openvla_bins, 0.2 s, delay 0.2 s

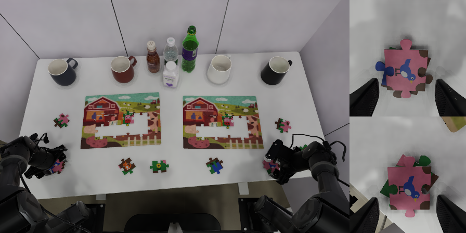R 373 188 820, -11 37 92, 59 -72 36, 60. L -430 177 818, -1 40 92, 73 -62 28, 59. Camera 848, 1 -39 -92

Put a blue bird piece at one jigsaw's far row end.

128 128 129 128 128 128 153 128 128 129 128 128 128 153
